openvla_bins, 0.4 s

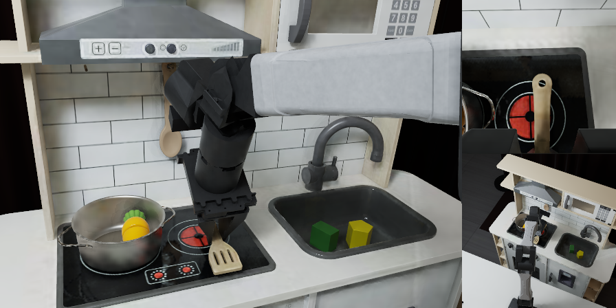R -22 116 574, -17 60 78, 95 -11 29, 13. Camera 417, 5 -92 -39

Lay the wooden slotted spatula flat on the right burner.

128 128 128 127 128 128 0
